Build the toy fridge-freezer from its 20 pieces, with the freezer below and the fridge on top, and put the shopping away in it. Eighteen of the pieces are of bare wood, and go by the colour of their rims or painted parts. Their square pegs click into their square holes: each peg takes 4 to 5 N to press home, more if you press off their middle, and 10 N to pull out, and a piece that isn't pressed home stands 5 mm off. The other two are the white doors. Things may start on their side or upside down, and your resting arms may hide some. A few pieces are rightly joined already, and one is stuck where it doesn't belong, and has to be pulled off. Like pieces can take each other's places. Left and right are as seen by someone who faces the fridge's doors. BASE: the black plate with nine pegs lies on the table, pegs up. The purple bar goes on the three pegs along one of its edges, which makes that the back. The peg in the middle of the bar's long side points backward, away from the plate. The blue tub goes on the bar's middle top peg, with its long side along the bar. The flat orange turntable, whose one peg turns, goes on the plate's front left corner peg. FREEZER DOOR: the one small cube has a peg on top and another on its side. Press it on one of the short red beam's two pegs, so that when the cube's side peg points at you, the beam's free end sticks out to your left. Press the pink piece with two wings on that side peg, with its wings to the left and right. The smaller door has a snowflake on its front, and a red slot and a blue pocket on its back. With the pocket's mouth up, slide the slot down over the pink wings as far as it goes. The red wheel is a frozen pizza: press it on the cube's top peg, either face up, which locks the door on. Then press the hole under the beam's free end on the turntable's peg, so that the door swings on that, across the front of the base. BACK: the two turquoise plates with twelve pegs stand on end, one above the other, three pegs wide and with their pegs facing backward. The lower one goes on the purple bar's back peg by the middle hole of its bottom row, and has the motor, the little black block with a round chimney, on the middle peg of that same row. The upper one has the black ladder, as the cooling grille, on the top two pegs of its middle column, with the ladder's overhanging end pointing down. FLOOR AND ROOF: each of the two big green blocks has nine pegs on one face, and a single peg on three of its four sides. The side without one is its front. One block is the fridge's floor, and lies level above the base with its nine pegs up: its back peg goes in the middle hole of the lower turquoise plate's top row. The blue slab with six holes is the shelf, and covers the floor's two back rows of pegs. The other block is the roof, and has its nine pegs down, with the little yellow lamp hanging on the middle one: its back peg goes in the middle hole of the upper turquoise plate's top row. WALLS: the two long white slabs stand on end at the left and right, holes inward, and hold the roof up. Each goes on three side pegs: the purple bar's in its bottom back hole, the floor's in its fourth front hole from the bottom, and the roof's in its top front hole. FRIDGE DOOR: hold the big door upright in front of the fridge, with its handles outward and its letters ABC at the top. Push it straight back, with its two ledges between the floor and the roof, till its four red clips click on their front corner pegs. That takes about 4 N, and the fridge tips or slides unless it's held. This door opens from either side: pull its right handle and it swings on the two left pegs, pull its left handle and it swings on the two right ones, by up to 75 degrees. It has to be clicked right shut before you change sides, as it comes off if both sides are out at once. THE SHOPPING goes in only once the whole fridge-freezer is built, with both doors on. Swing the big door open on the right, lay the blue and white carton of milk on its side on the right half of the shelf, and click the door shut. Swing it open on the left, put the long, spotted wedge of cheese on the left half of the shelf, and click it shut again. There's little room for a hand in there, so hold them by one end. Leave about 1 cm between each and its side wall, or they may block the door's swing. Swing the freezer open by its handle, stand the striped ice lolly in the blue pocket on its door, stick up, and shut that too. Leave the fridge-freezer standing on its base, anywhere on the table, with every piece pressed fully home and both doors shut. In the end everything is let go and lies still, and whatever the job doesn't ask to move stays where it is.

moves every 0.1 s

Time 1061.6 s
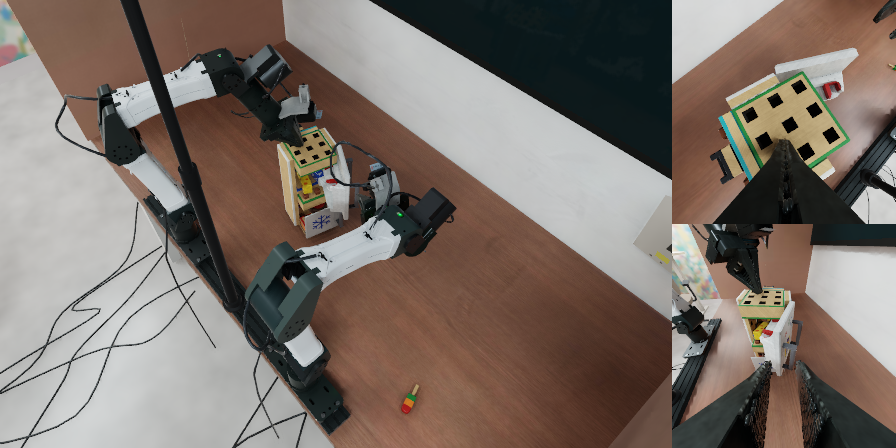C554 R516700417457530585589496546025 L478698452557582496493500400000

R506541511502497504500 L491531503498498513500
R502528508500498505500 L491530503498498513500
R500523508499498505500 L491530503498498513500
R499520510500498504500 L491531503498498513500
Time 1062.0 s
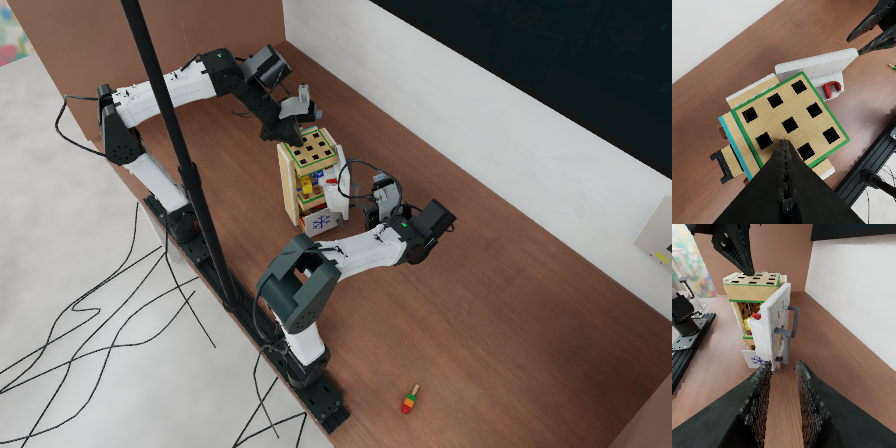C554 R519710420457529586589495546025 L478698452557582496493500400000

R499524510500498505500 L491531503498498513500
R498524509499499507500 L491530503498498513500
R496519508498498507500 L491530503498498513500
R495514506498498507500 L491531503498498513500
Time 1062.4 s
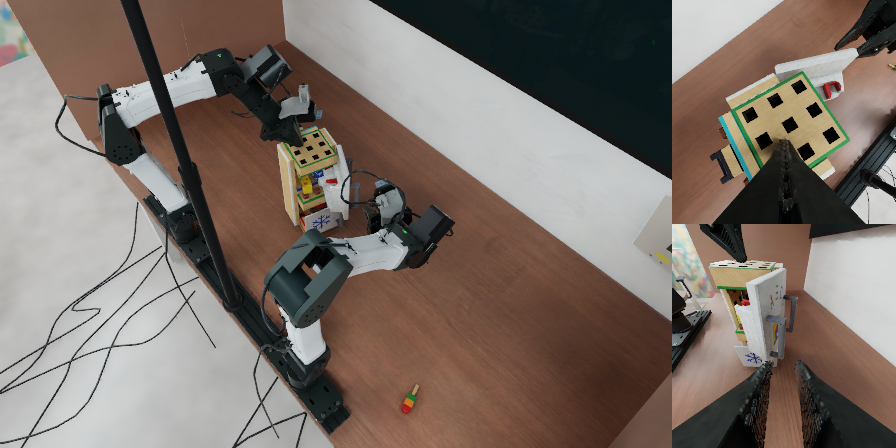C554 R520716421457528586589495546025 L478698452557582496493500400000

R494510508499498505500 L491531503498498513500
R493507509499498504500 L491531503498498513500
R491507510499498505500 L491530503498498513500
R492508511499499504500 L491530503498498513500
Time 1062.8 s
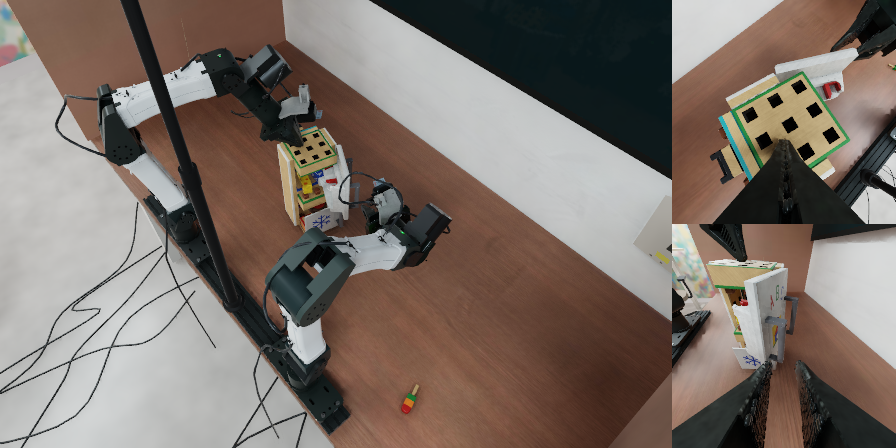C554 R519716423457527586588494547025 L478698452557582496493500400000

R492509511498499505500 L491531503498498513500
R494509508496500506500 L491531503498498513500
R497509505496500505500 L491530503498498513500
R498509504496500504500 L491531503498498513500
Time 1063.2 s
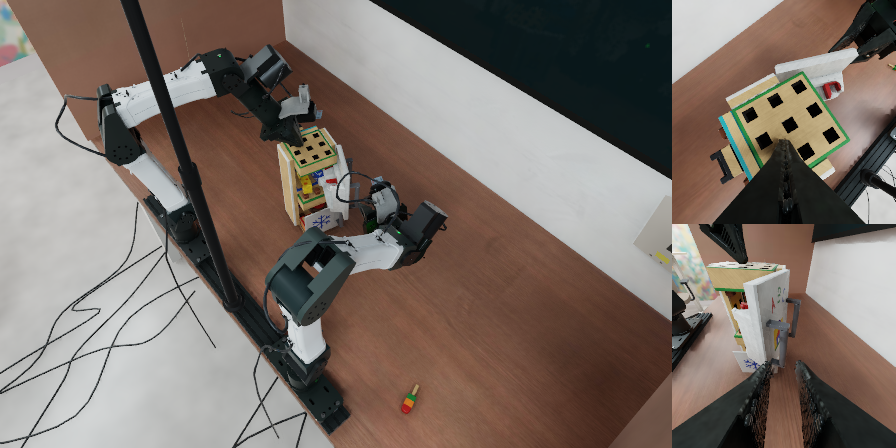C554 R517716425455525586588495547025 L478698452557582496493500400000

R498508504497500503500 L491531504498498513500
R499508504497500503500 L491530503498498513500
R498508504497500503500 L491530503498498513500
R498508504497500503500 L491530503498498513500
R498508504497500503500 L491531503498498513500
R498508504497500502500 L491531503498498513500
R498508504497500502500 L491531503498498513500
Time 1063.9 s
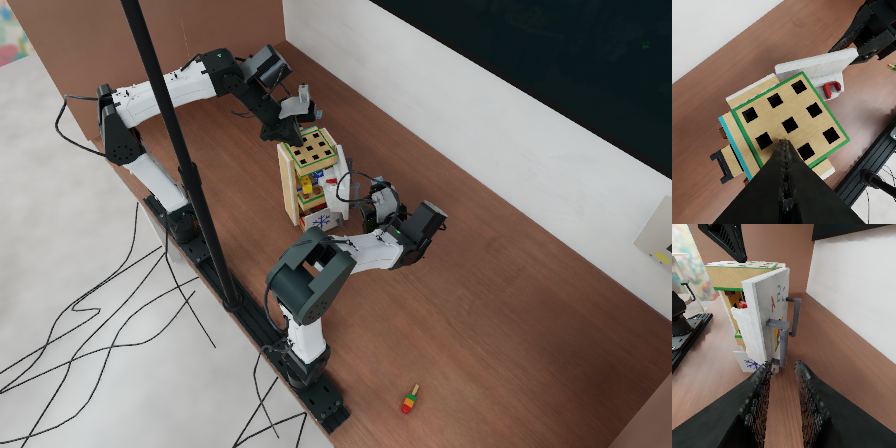C554 R517717425455526586588496547025 L478698452557582496493500400000

R499506503 L491530503498498513500
R500505503 L491530503498498513500
R500505503 L491530503498498513500
R499505502 L491531503498498513500
R499504502 L491531503498498513500
R499504502 L491531503498498513500
R499504503 L491530503498498513500
R499504502 L491530503498498513500
R499504502 L491531503498498513500
R499504502 L491531503498498513500
R499504502 L491530503498498513500
R499504502 L491530503498498513500
R500504502 L491531503498498513500
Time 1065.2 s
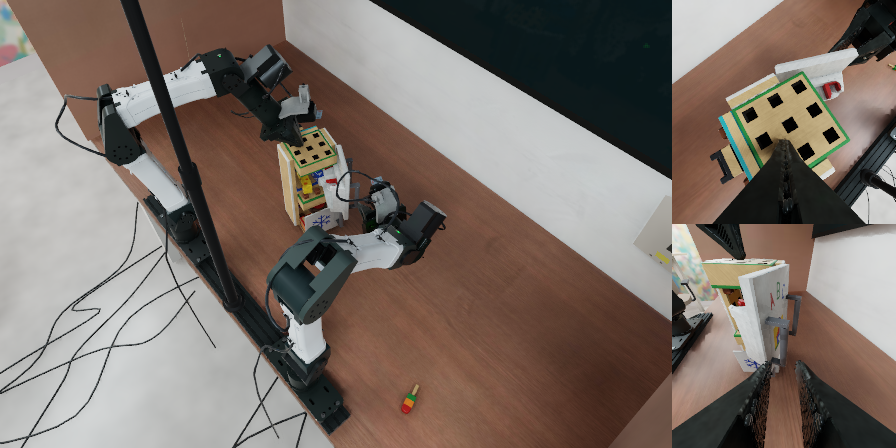C554 R517718425455527585588497547025 L478698452557582496493500400000

R500503502 L491531503498498513500
L491530503498498513500
L491530503498498513500
L491531504498498513500
L491531503498498513500
R499501502501500501500 L491530503498498513500
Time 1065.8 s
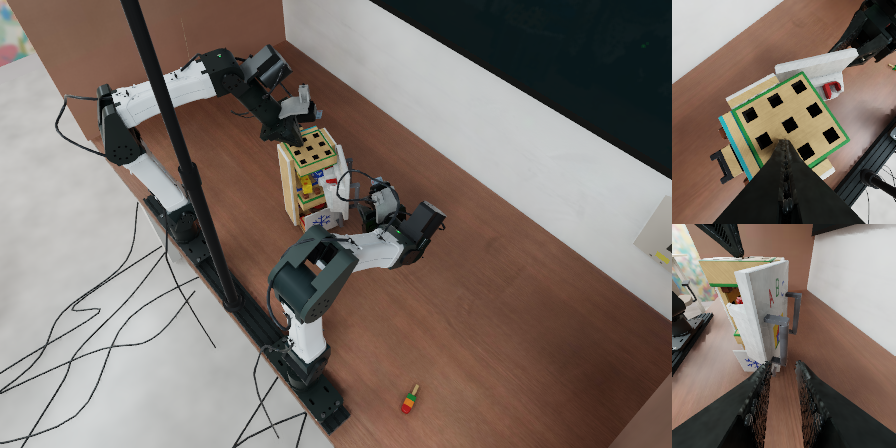C554 R517719426455527585588498547025 L478698452557582496493500400000

R499502503 L491530503498498513500
R497505502 L491531503498498513500
R496506502499500503500 L491531503498498513500
R497505501 L491530503498498513500
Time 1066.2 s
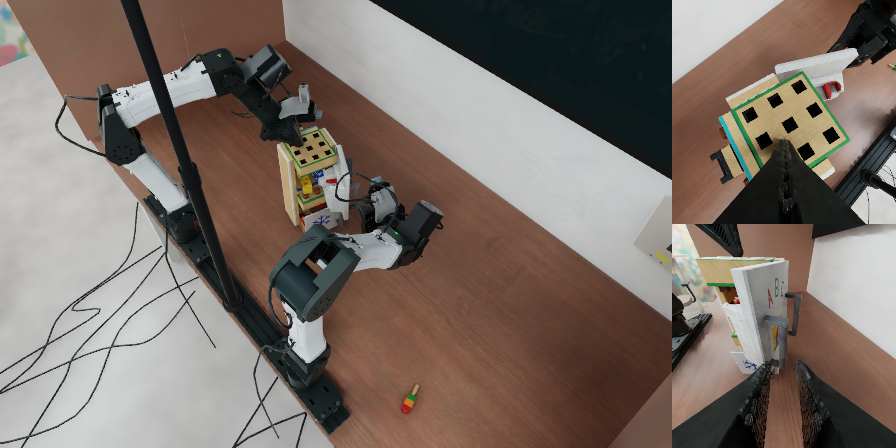C554 R516719427455526585588498547025 L478698452557582496493500400000

R498503500 L491530503498498513500
R499502499 L491531503498498513500
L491531503498498513500
L491530503498498513500
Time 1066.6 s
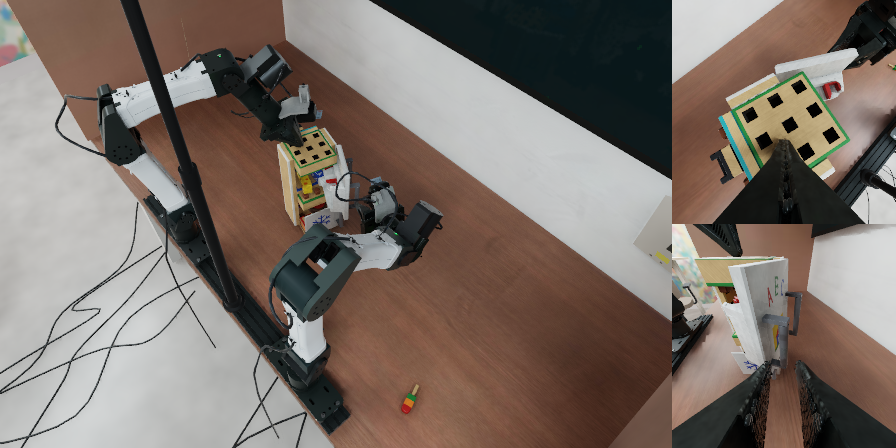C554 R516720427455526585588499547025 L478698452557582496493500400000

L491531503498498513500
L491531503498498513500
L491530503498498513500
R499501502 L491531503498498513500
R498501504 L491531503498498513500
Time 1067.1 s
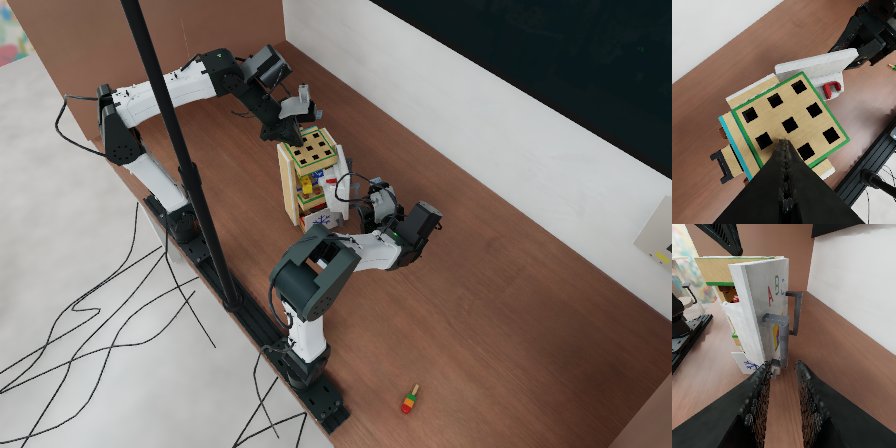C554 R516720427455525585588499547025 L478698452557582496493500400000

R496502506 L491530503498498513500
R496504507 L491530503498498513500
R495506510 L491530503498498513500
R495506512 L491531503498498513500
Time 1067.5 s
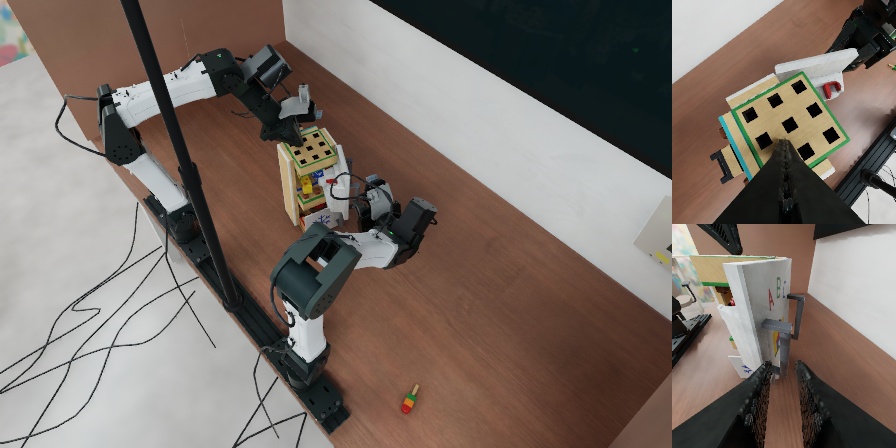C554 R514720430454525585588497548025 L478698452557582496493500400000

R495506511498501503500 L491531503498498513500
R496506509498502503500 L491531503498498513500
R497505507498502502500 L491530503498498513500
R497505506498502502500 L491530503498498513500
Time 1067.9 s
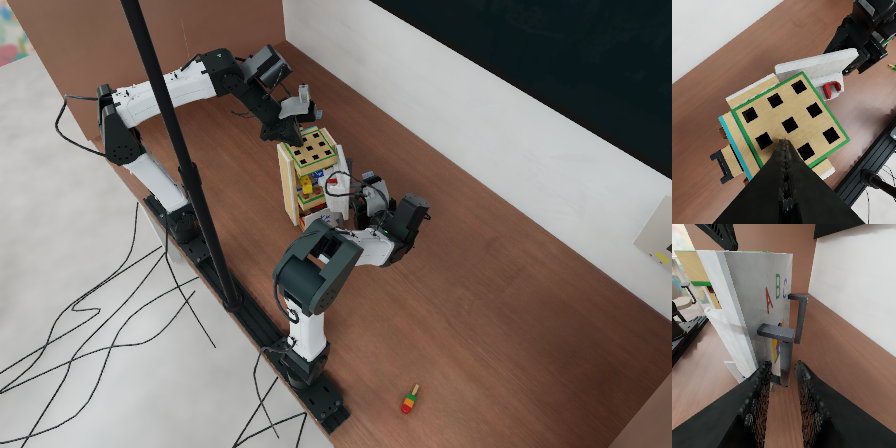C554 R512721433454524586588498548025 L478698452557582496493500400000

R498504506 L491530503498498513500
R499505506 L491531503498498513500
R499504505 L491531503498498513500
R500503504 L491531503498498513500
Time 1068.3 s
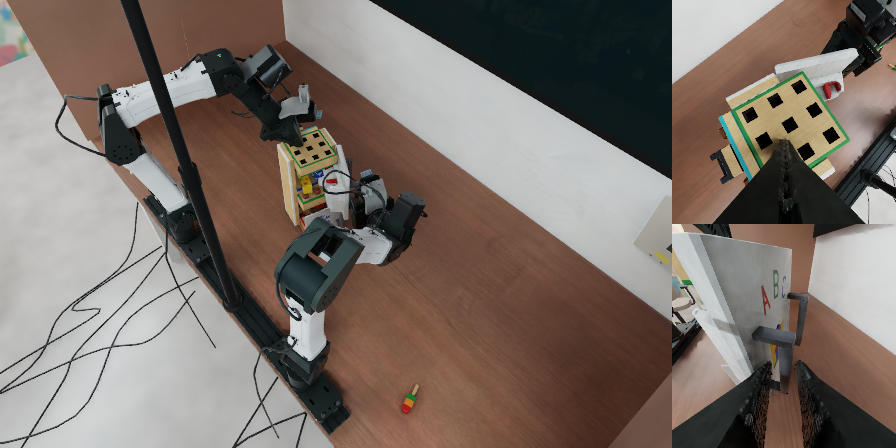C554 R511722435455524586588499547025 L478698452557582496493500400000

R500502502 L491530503498498513500
R501502501 L491530503498498513500
L491530503498498513500
L491531503498498513500
L491531503498498513500
L491531503498498513500
L491530503498498513500
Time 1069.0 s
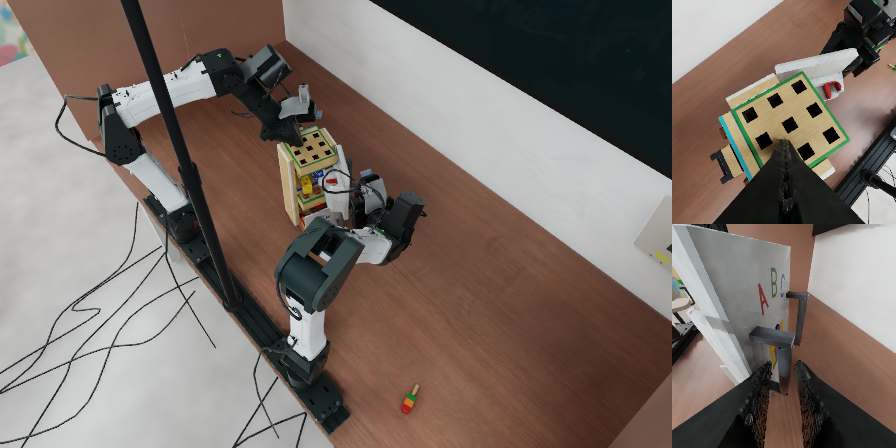C554 R511723435455525586588499547025 L478698452557582496493500400000

L491531503498498513500
L491531503498498513500
R502500500500500500475 L491530503498498513500
R503500499500500500475 L491530503498498513500
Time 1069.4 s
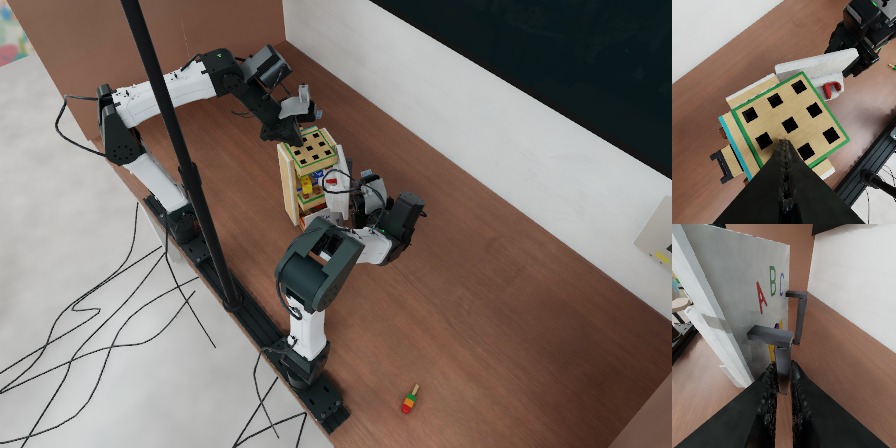C554 R511723436455525586589499546011 L478698452557582496493500400000

R503499500500500500490 L491531503498498513500
R502499500500500500490 L491531503498498513500
R501499500500500500490 L491530503498498513500
L491530503498498513500
L491531503498498513500
R502499500 L491531503498498513500
L491530503498498513500
L491530503498498513500
R499497498 L491530503498498513500
R496494496501500499490 L491531503498498513500
R492494493 L491531503498498513500
R487495490 L491531503498498513500
R486495488 L491530503498498513500
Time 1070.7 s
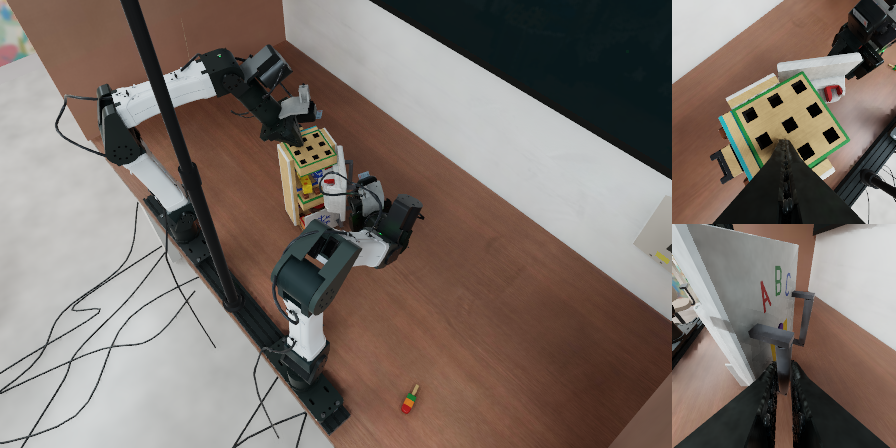C554 R509723433455525586589500546011 L478698452557582496493500400000

R486495489 L491530503498498513500
R486495491 L491530503498498513500
R486495492 L491531503498498513500
R485495492 L491531503498498513500
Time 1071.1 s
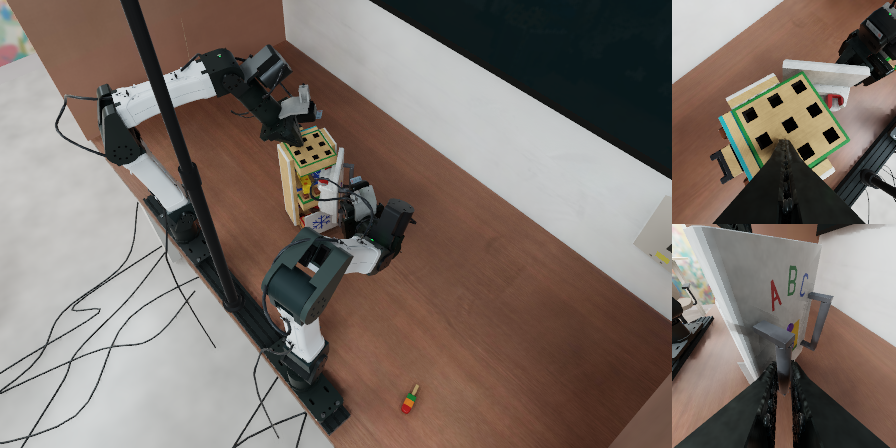C554 R505723430455525586588499547011 L478698452557582496493500400000

R484495493 L491531503498498513500
R484495494 L491530503498498513500
R485495495 L491530503498498513500
R484495496 L491531504498498513500
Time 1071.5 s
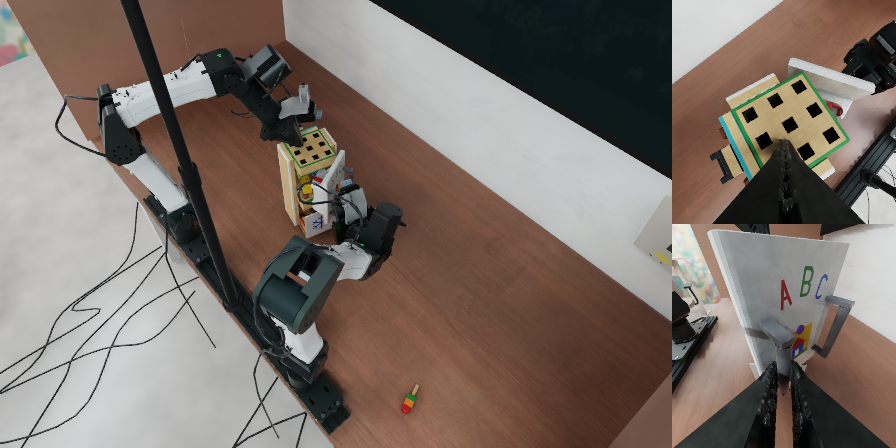C554 R499723428455525586588499547011 L478698452557582496493500400000

R484495497 L491531503498498513500
R484495498 L491530503498498513500
R485495499 L491530503498498513500
R486494500 L491531503498498513500
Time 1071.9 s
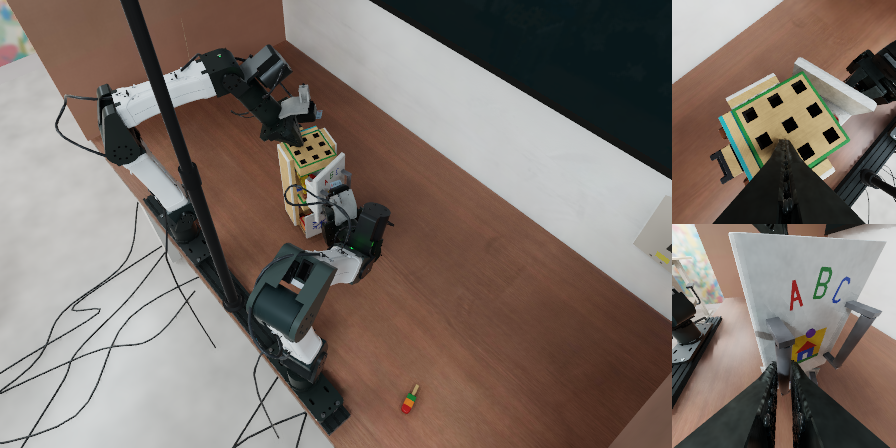C554 R494723428454525585588499548011 L478698452557582496493500400000

R486494501 L491531503498498513500
R487494502 L491530504498498513500
R487494503 L491530503498498513500
R487494503 L491531503498498513500
